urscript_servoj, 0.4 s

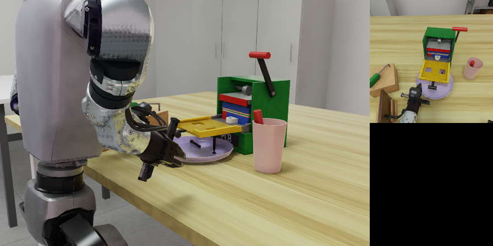R joints 39 -78 53 -44 -46 41 -31, 126 -175 75, 83 23 -50, -48 -14 -87, 8. L joints 4 27 -41 -1 -19 -12 29, 283 90 48, 97 -15 -18, 15 99 1, 0. Camera -265 -676 291, 61 76 -22, 78 -62 0
servoj([0.6788, -1.3614, 0.9197, -0.7654, -0.8002, 0.7113, -0.5354]) # right
rq_move(232) # right
servoj([0.0730, 0.4668, -0.7103, -0.0253, -0.3322, -0.2072, 0.4978]) # left
rq_move(255) # left

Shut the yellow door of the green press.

servoj([0.0747, 0.4602, -0.7232, -0.0362, -0.3339, -0.2115, 0.4962]) # left
